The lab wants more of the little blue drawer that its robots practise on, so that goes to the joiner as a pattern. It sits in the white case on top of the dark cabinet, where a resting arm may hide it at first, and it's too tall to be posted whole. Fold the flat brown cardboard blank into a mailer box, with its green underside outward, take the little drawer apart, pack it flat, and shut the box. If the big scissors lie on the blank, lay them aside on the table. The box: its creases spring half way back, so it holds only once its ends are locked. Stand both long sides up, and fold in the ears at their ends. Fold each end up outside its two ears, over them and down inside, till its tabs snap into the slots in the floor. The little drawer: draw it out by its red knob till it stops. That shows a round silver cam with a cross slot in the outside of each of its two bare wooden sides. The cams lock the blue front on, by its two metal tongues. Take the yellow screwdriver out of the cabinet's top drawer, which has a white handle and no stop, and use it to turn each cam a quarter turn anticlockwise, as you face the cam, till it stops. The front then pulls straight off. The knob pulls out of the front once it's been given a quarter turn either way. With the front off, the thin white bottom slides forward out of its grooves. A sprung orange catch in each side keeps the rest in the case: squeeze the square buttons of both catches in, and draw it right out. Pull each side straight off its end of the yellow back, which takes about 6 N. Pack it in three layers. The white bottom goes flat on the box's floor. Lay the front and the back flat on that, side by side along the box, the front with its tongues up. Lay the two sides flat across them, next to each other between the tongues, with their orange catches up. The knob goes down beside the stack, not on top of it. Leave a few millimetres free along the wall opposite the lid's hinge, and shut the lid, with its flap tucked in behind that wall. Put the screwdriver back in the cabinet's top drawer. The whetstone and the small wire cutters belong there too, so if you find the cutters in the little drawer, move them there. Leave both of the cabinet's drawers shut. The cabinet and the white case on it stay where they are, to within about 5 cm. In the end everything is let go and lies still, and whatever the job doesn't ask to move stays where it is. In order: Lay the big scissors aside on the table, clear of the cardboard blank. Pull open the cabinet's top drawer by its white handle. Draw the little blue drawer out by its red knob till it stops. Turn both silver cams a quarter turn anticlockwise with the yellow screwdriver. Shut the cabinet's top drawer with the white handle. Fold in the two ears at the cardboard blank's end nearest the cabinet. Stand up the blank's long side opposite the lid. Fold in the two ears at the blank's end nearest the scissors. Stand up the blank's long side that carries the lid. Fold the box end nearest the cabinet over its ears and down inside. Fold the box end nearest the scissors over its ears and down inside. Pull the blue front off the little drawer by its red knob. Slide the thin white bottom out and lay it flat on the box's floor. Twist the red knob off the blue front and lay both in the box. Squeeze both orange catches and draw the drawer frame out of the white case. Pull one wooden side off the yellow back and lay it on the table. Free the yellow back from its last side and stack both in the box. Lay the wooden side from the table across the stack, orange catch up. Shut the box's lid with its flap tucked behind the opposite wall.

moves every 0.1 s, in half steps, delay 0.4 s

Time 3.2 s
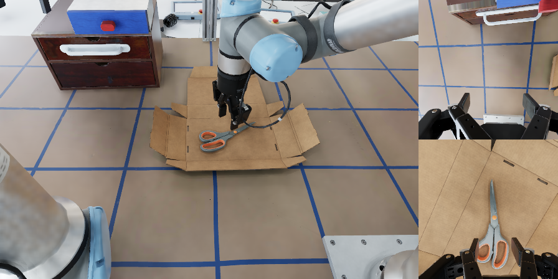C549 R515625379500600499552499415055 L404555391490599489600509498087

R502530500
R502518500
R502510500500500500460
R500506500500500500460
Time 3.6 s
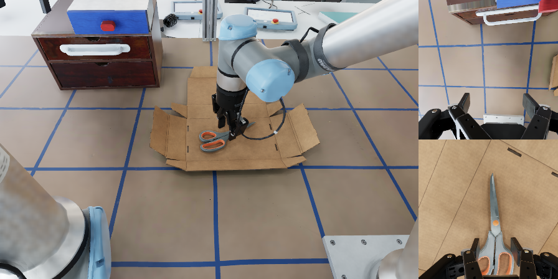C549 R515635379500600500552499415051 L404555391490599489600509498087

R500502500500500500460
hold
R500500500500500500460
R500500500500500500465
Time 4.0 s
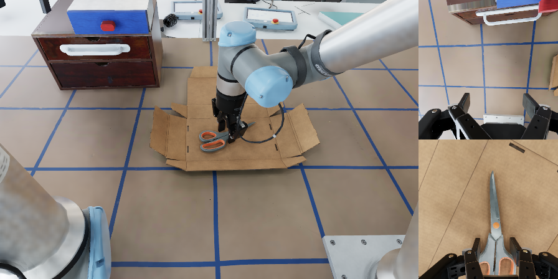C549 R515638379500600500552499415050 L404555391490599489600509498087

R500500500500500500465
R500500500500500500465
hold
hold
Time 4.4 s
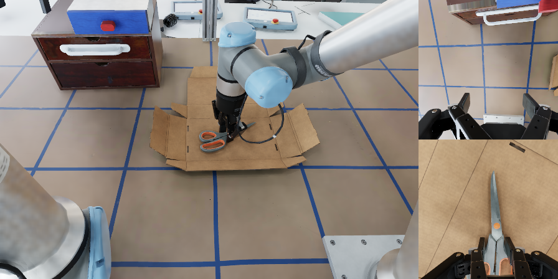C549 R515638379500600500552500415035 L404555391490599489600509498087

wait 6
R500484500
R500468500
R500420500
R500376502
R514358506
R526354508
R566382518
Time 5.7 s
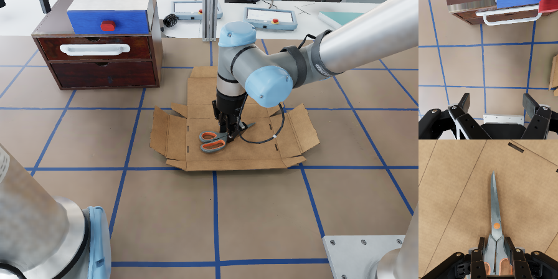C549 R515637379500600499552499415035 L404555391490599489600509498087

R602410526
R644442536
R676466542
R698482544
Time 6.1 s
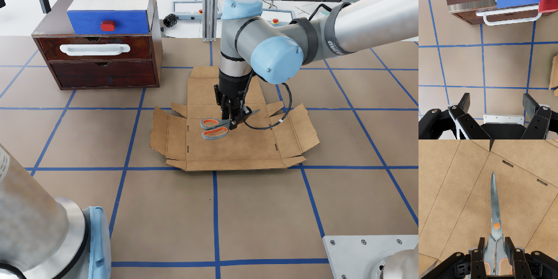C549 R517622379500600499552499415035 L404555391490599489600509498087

R710490546
R714494548
R718496548
R718496548
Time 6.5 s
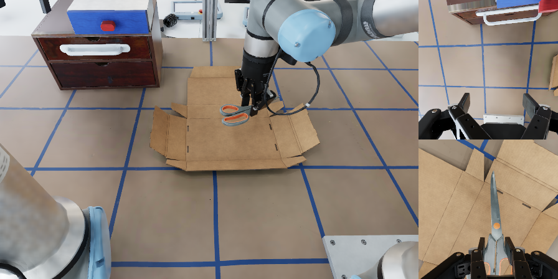C549 R532614383500600499552499415035 L404555391490599489600509498087

R718496550
R720496550
R720496550
R720496550
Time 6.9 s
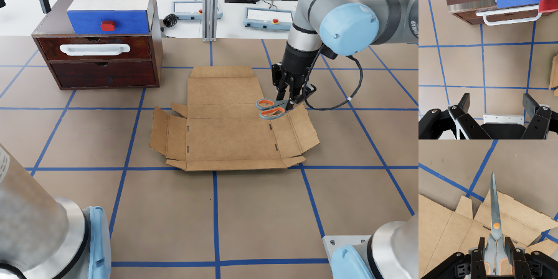C549 R558613389500600499552499415035 L404555391490599489600509498087

R720498550
R720500550
R718500550
R690514542
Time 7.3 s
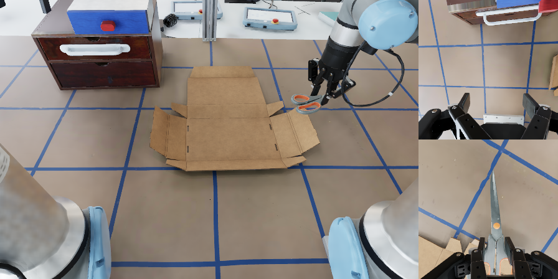C549 R584613395500600499552499415035 L404555391490599489600509498087

R662528536
R618554526
R582574520
R550596514
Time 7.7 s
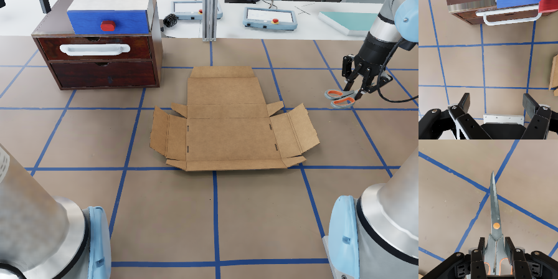C549 R610613401500600499552499415035 L404555391490599489600509498087

R528610508
R514608504
R506598502
R502578500
